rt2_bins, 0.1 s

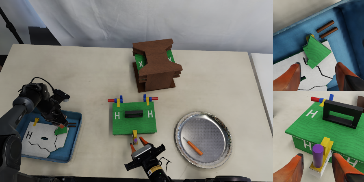R 170 -27 108, 77 45 -45, 50 -87 0, 39. L 257 317 84, -16 -3 -99, -51 -85 11, 43. Camera 7 -12 878, 46 -1 -89, 3 -100 2

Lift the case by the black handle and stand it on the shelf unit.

0 128 128 128 128 128 128 127 128 128 128 128 128 128 142
